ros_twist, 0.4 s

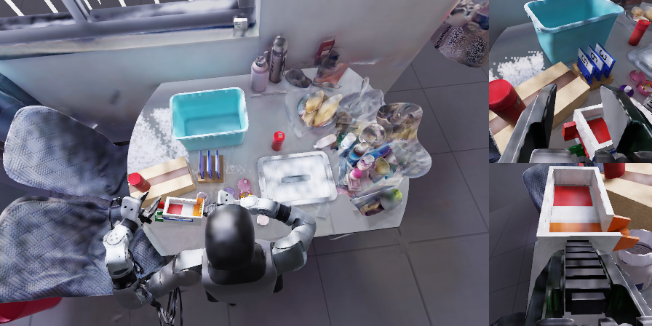R 182 106 117, 0 97 -25, 94 -8 -33, 22. L 215 263 251, 82 -42 -38, -46 -89 0, 40. Camera -21 -20 1068, 37 -2 -93, -8 -100 -1

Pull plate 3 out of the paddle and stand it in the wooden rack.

right_twist: {linear: {x: 0.004, y: -0.002, z: 0.006}, angular: {x: 0.02, y: 0.15, z: 0.03}}
right_gripper: {position: 0.000}
left_twist: {linear: {x: 0.000, y: 0.000, z: 0.000}, angular: {x: 0.00, y: 0.00, z: 0.00}}
left_gripper: {position: 0.040}
